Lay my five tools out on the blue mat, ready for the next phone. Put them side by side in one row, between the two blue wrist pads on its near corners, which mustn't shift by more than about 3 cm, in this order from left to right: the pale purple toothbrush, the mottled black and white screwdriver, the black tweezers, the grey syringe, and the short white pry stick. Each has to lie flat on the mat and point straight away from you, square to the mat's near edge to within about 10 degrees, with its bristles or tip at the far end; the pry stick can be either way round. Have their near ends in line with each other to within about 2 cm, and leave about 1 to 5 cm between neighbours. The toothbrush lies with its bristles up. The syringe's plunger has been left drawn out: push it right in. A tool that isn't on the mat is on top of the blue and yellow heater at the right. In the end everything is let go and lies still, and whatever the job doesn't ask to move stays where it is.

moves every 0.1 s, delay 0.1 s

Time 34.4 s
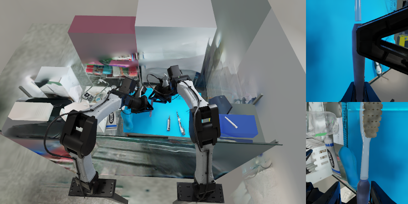C558 R501705383429570509570571496034 L502707369570570510571430493010

R501509494496501500500
R501505496
R501503497
hold
R500498501
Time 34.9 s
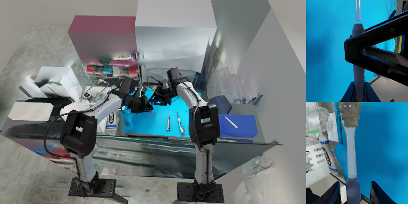C558 R501708381430571506571570492034 L502707369570570510571430493010

R500498501
R501498501
R501498500
R500498500
hold
R500498500
R500498500
R500498500
R500498500500500500466
R500498500500500500466
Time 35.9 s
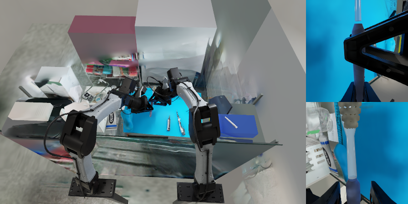C558 R501708381430571506571570492024 L502707369570570510571430493010

R501498501500500500488
R501498501501500500488
R501498501501500500488
L500500500500500500523
L500500500500500500523
L500500500500500500516
hold
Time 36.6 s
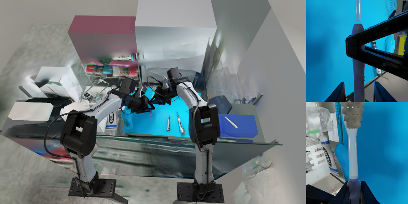C558 R501708381430571506570571492013 L502707369570570510571430493031

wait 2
L492492499
L484484498
L478477499
L475473502
R497504498499500492490 L478471500503500501500
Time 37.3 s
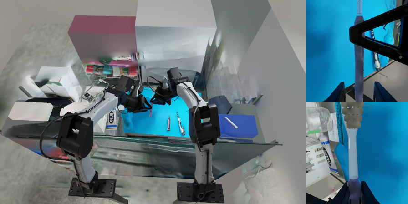C558 R501708381430571506570571492013 L497702368570571509572430495031

R494509496498500484490 L481469498504500503500
R491511496499500480490 L481466498505499505500
R489512500500500480490 L478464499506498507500
R493515501499502481490 L476470502507497508500
R496519502498503481490 L474472502507497509500
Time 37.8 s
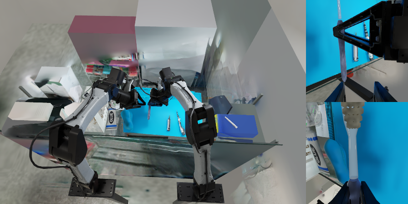C558 R498708377443582504582557494013 L490687365567573511574433494031

R496523501497504480490 L471474501506497511500
R496524500496504481490 L471475501506497511500
R496523500497504480490 L468475501508497511540
R497522501497504480490 L465476500508496512540
R497521502498503480490 L465479500507496512540
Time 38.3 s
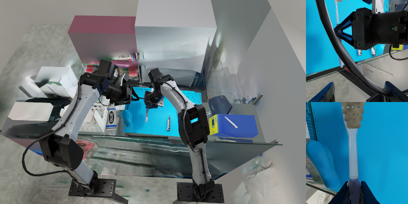C558 R495713375462593502592538493013 L480673362560579517580441492061

R498521502498503480490 L463480500507496513528
R499522502498503480490 L460483499507496514515
R500521503499504481490 L461485499507497514500
R501523504500504481490 L459487498507497515500
R502523504499503481490 L456489497507497516500
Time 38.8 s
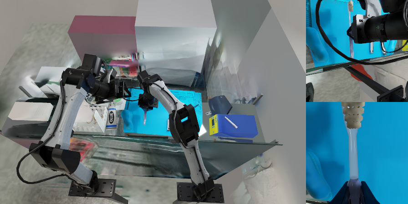C558 R493718374483598500598517493013 L467662359548584525587452492097

R503522504499503483490 L457492497507496515500
R503523506501503488490 L455495496507496516500
R503522505501503492490 L453497494507496517500
R504519503500503494490 L458499496505497515500
R503522501500502495490 L456502495505497516500
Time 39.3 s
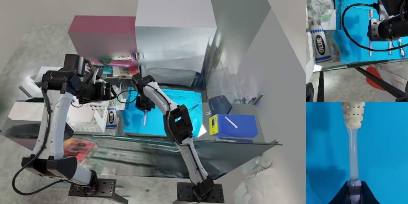C558 R493722374496600500600504492013 L452656355534587535594467492097

R502524500499502495490 L453505494505496517500
R504524497497502495490 L460507494503497515500
R503522497497502495490 L462511493501497515500
R503523497497502495490 L465515496500497514500
R503524497497502495490 L466517497499497513500
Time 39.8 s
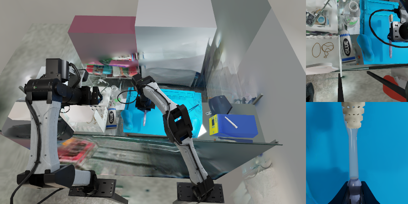C558 R493723375496600501600504492013 L438653351519587545598482493097

R503523496498502495490 L470515497499497512500
R504522496498502495490 L473514497499497510500
R504520495497502495490 L477514498498497509500
R503516496498501496490 L480514499497498508500
R502515497498501496490 L484514500496498506500
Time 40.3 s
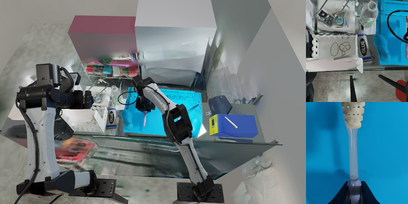C558 R493726375496600501600504491013 L430653349510587549600492495097

R503515497498501496490 L484515501497498506500
R502515497498501496490 L484514500497497506500
R502514497498501496490 L483514499497497506500
R502512497498501497490 L484514499497497506500
R501507498 L486514500496498505500
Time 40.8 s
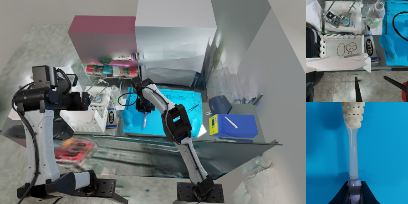C558 R493729375499600500600501491013 L427653348506586551600496496097

R501502500 L489514501495498504500
L491514502495498503500
L492514502495497503500
L492514502495497502500
L492514502495497502500
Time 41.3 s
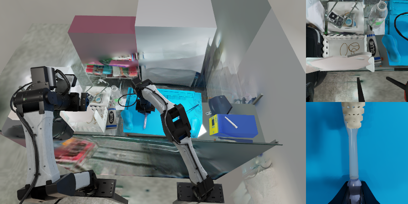C558 R494730374500600499600500490013 L426654348504586551600498495097

L493512502496498502500
L495509502497498501500
L497506502
L499504502
L500502501
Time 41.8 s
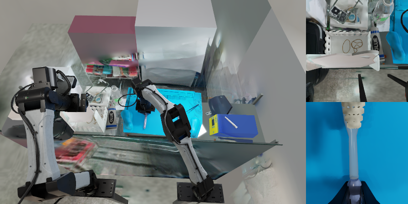C558 R494730374500600499600500490013 L424657348502588548600499497097

hold
hold
hold
R500499500500500500521
R500499500500500500521
R500499500500500500516
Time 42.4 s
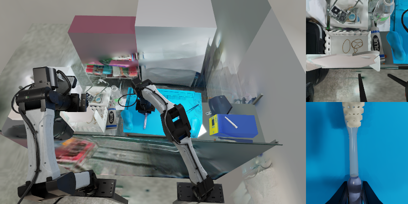C558 R494730374500600499600500490025 L424657348502588548600499497097

hold
hold
hold
R496486506503500502500
R493474512506500503500
R496468510506497502500
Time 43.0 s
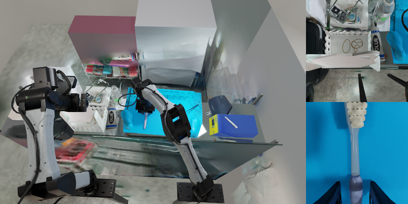C558 R493729375499600500600501490033 L424657348502588548600499498097

R500469504504494499500
R514476498502488495500
R523478500503482493500
R536481499502480492500
R546479498502479492500
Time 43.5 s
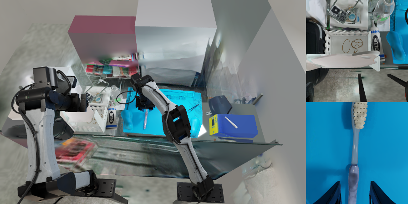C558 R495723376503600502600497501033 L424657348502588548600499498097

R543477501503483494500
R545475505504484495500
R544477506505484495500
R542480504504484495500
R545480504503485495500
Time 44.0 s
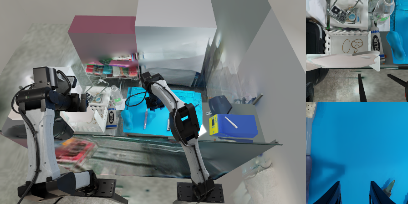C558 R511720376510599502597489520033 L424657348502588548600499498097

R546481504503484495500
R544482503503485495500
R530483502500465495500
R516484500496445495500
R508486499493430494500
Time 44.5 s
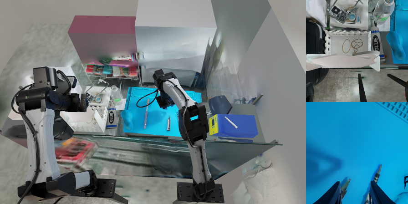C558 R525718378515599505589485543033 L424657348502588548600499498097

R505487498491422494500
R505487499491419494500
R504486499490417494500
R519486500493436494500
R534485501497454494500
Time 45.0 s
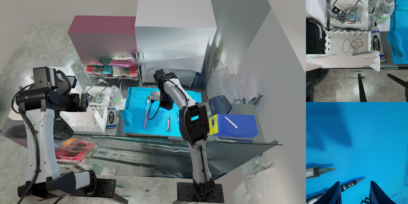C558 R526718379515599505519492598033 L424657348502588548600499498097

R542484501500471495500
R548484501501478494500
R548486501501480494500
R543488499500482494500
R542490499500482493500
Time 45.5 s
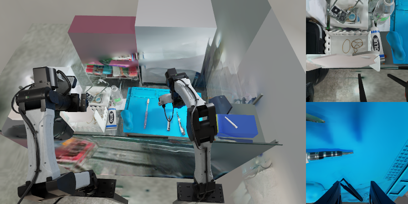C558 R541717381519598509484494599033 L424657348502588548600499498097

R540490499500482493500
R536490498500483493500
R525489497500487495500
R521491497500487495500
R519492498501486494500
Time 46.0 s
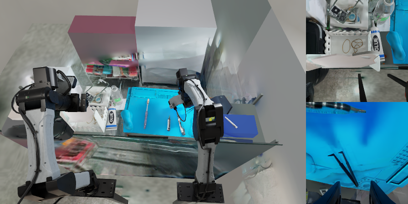C558 R553718383524596511467497594033 L424657348502588548600499498097

R520493497500487494500
R519492495500489494500
R514493496501491496500
R511494496501493497500
R508496496501495497500
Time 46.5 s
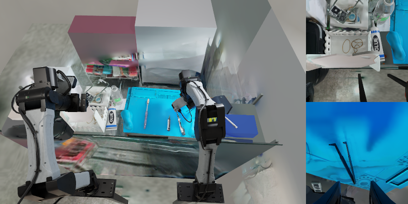C558 R558720383527595514454500589033 L424657348502588548600499498097

R508497496501496498500
R508498495501496498500
R507495495501497498500
R507493495
R506490496
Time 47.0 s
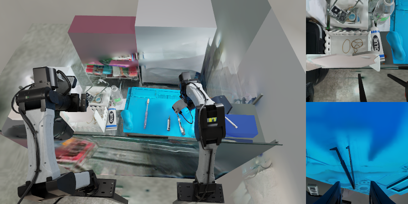C558 R558723383528595515450501587033 L424657348502588548600499498097

R506490496
R506490496
R506490496
R505491498
R504493499
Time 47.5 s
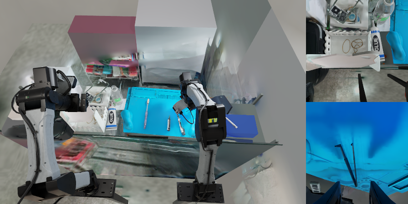C558 R559722382529594516450501586033 L424657348502588548600499498097

R502498499
R500500499
hold
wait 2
R501508500
R502514500
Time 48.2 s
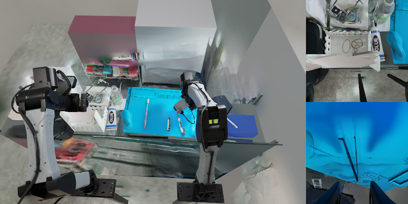C558 R560720382529594517449500586033 L424657348502588548600499498097

R503518498
R503518498
R502517498
R501514498
R501516497497500500500
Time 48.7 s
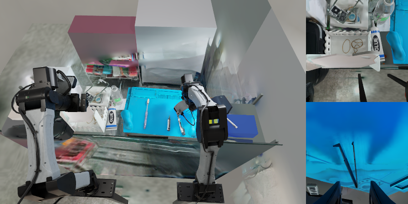C558 R561724383529594519450498586033 L424657348502588548600499498097

R501518498497501500500
R501520497497501500500
R500521497496500500500
R500520496496500500500
R500518496496501500500
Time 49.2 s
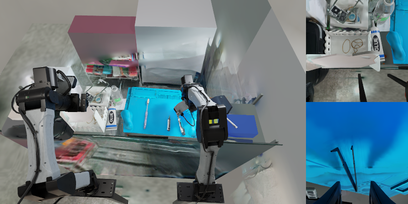C558 R561725383529594520450497586033 L424657348502588548600499498097

R501518496495501500500
R500517496495500500500
R500516496496500500500
R500515497496501500500
R500513497497501500500
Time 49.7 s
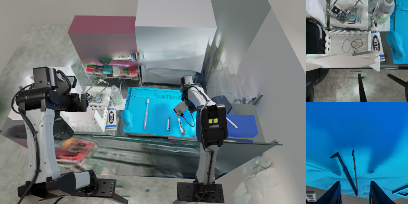C558 R561727383529594519450498586033 L424657348502588548600499498097

R500508498
R500502500
hold
hold
R500500500500500500467
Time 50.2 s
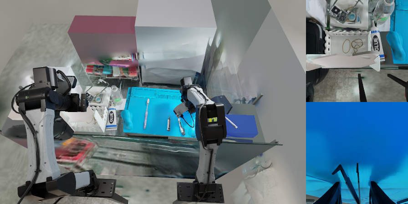C558 R561730382529594517450500586033 L424657348502588548600499498097

R500500500500500500467
R500500500500500500490
hold
hold
hold
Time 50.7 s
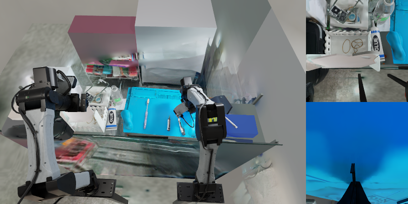C558 R561730382529594517450500586002 L424657348502588548600499498097

R500487508503500500499
R500473515506500501499
R499465513505503502499
R498460509503505504499
R491463501501511507499
R485467498500516509499
R474473494499519511499
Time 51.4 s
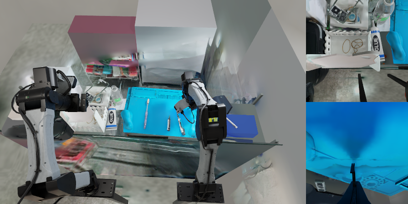C558 R561721381529595511456503590002 L424657348502588548600499498097

R466479493498521511499
R457485492498522511499
R449488493499522511499
R460490497501516509499
R460491496500516509499
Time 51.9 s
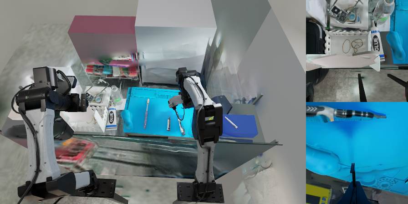C558 R551714375522598497479508598002 L424657348502588548600499498097

R458492492498517508499
R462494495499514507499
R471495499505533504499
R484495502509552501499
R490494502511568498499
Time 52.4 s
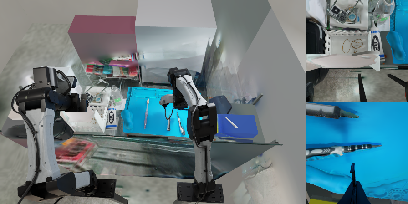C558 R541713372516598491505509599002 L424657348502588548600499498097

R491494502512576497499
R491494502512580496499
R491494503513582496499
R477495498507565499499
R463496492502547502499
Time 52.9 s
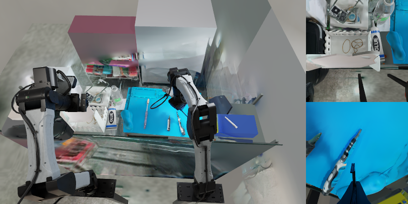C558 R541713371516598489582493557002 L424657348502588548600499498097

R463497494500528504499
R458499493498522505499
R457500491496521506499
R455503489495521506499
R453506489494522506499
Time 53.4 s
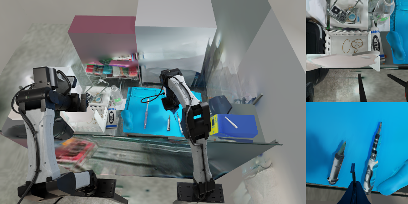C558 R529714367511597480597494522002 L424657348502588548600499498097

R459509490493522506499
R464511492493522506499
R473513494493520505499
R478513496493518504499
R483507499496512504499
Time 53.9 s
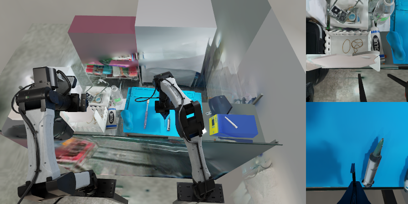C558 R519721362502595468600497497002 L424657348502588548600499498097

R486505500499507504499
R488504502501503504499
R490504501501502503499
R492506497
R493507496
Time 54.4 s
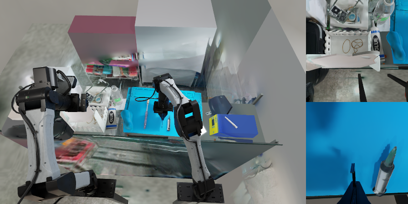C558 R517725363498595467599498489002 L424657348502588548600499498097

R493506496
R493505496
R493506497
R493505497498499503499
R493504497498499502499
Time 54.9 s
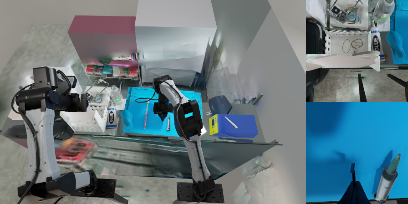C558 R517727363498595467599498488002 L424657348502588548600499498097

R493504497
R493502497
R493500498
R493500498
R493500498
R493500498
R493500498
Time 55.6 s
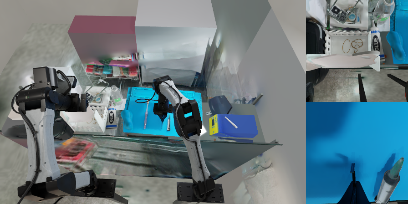C558 R516728362498594466599498488002 L424657348502588548600499498097

R494500498
R496500499
hold
hold
hold
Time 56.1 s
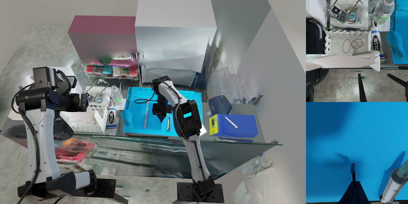C558 R515728362497594466599499489002 L424657348502588548600499498097

hold
R500500501501500500530
R500500501501500501530
R500500500500500500518
R501499499
R501499499
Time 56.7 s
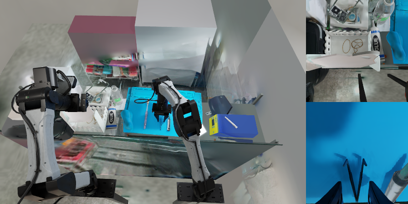C558 R514729362496594466599500489030 L424657348502588548600499498097

hold
R499489505503500501500
R497478511505500502500
R500468510508498502500
R503462508510496502500
R517464498512493501500
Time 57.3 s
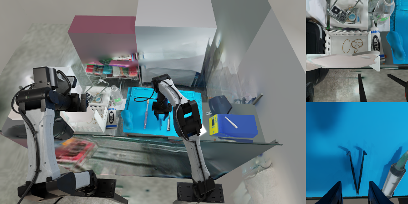C558 R514725363496594467599500489030 L424657348502588548600499498097

R530462493515491501500
R534467492514490500500
R542477492513490499520
R546487492512490498520
R546491488511490497509
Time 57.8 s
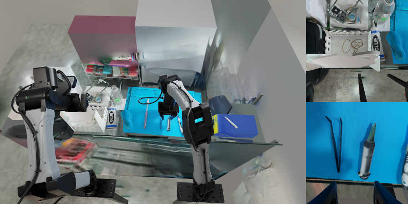C558 R523717359495598479600505500045 L424657348502588548600499498097

R533489494509492497500
R528491496510492497500
R526495499511492498500
R528496496510492498500
R526494497510493497500
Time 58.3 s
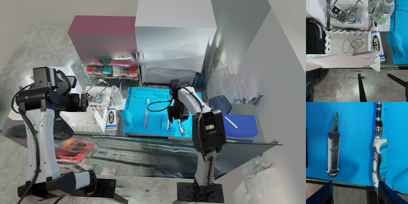C558 R535718355497599488599504510050 L424657348502588548600499498097

R519492499508495497500
R514495500507496498500
R511498502507497498500
R510500501506498498500
R509499502505498498500
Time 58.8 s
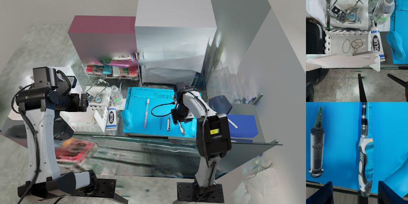C558 R539720354498600494599503516050 L424657348502588548600499498097

R509499502506499498500
R509498503506499498500
R509496502505500498500
R508492503505500498500
R508491503505501498500
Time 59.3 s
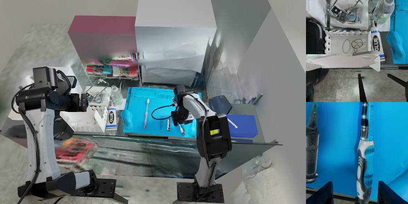C558 R539723354498600495598503519050 L424657348502588548600499498097

R507491504505501498500
R507491504504501498500
R507491504504501499500
R506492503504501499500
R504495502
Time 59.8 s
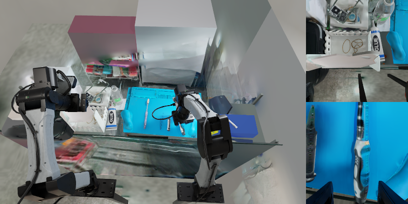C558 R540721355499600498598501519050 L424657348502588548600499498097

R501498500
hold
hold
hold
R501509500
R502516500
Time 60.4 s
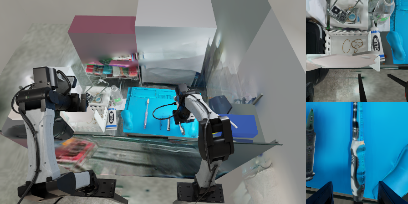C558 R541720355500600500598500518050 L424657348502588548600499498097

R502519500
R502518499497501500500
R502518499496501500500
R502517498496501500500
R501517497496500500500
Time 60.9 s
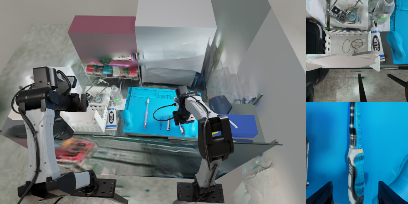C558 R542724356499600502598500518050 L424657348502588548600499498097

R500516497497500500500
R500517498497500500500
R500518497496500500500
R500515497496500500500
R500512497497500500500
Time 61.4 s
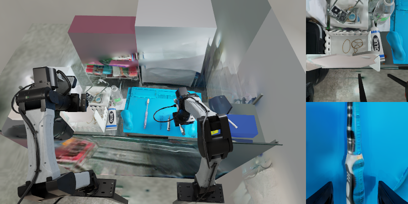C558 R542728356499600501598500518050 L424657348502588548600499498097

R500510498
R500509497
R500508497497500500500
R500507498497500500500
R500507498
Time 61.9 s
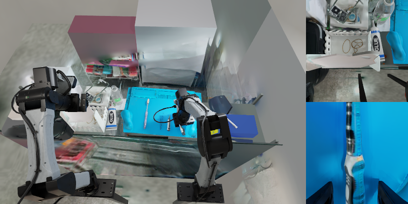C558 R542729356500600501598500518050 L424657348502588548600499498097

R500504499
hold
hold
hold
R500500501500500500460
R500500501500500500460
